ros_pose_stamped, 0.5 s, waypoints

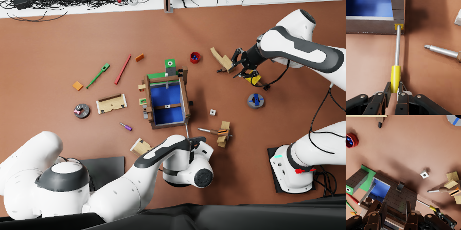R 351 -258 272, -4 50 -87, -83 -49 -25, 35. L 86 -58 35, 50 4 -87, 10 -100 1, 16. Camera -165 28 1171, 35 -1 -94, -6 -100 -1
right_pose: {position: {x: 0.3510, y: -0.2584, z: 0.2720}, orientation: {x: -0.853, y: 0.454, z: 0.137, w: 0.218}}
right_gripper: {position: 0.0348}
left_pose: {position: {x: 0.0857, y: -0.0583, z: 0.0353}, orientation: {x: -0.965, y: -0.048, z: -0.258, w: 0.009}}
left_gripper: {position: 0.0159}

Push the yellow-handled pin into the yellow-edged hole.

right_pose: {position: {x: 0.3512, y: -0.2586, z: 0.2727}, orientation: {x: -0.854, y: 0.452, z: 0.136, w: 0.218}}
right_gripper: {position: 0.0342}
left_pose: {position: {x: 0.1257, y: -0.0541, z: 0.0365}, orientation: {x: -0.963, y: -0.046, z: -0.264, w: 0.012}}
left_gripper: {position: 0.0000}
